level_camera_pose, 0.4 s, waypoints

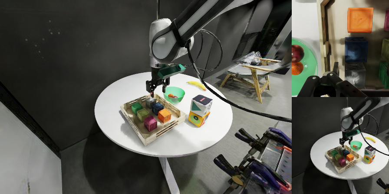R 59 333 507, 1 100 0, -85 1 -53, 80. Camera 476, -2 57 82, 100 4 0
R515583377501600500415501447080

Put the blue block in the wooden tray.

R515583377500600500415500447080
